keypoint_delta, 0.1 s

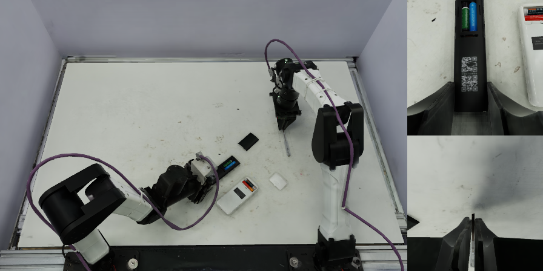R 262 915 591, 1 100 10, 100 -2 8, 2. L 5 928 391, 69 45 56, 63 0 -78, 40. Camera 947, 0 86 51, 100 0 0

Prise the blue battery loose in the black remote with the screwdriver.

R500507501501498505492499503 L490513491477519510502519478
